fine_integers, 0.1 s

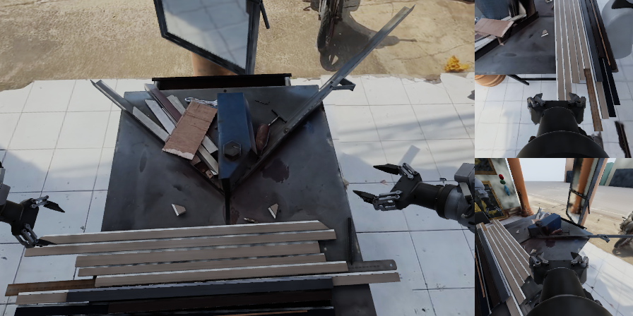R 451 -287 197, 55 57 -61, 73 -68 2, 90. L 361 510 48, 2 -37 -93, -100 -7 1, 90. Camera 119 18 875, 49 1 -87, 2 -100 0
45104,-28724,19743,-23306,-10302,-11656,8980,36099,50987,4843,20820,-19437,3999,8980

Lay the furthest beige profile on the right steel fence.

47555,-21845,19149,-22551,-11783,-10763,8980,36102,50983,4854,20798,-19449,3978,8980
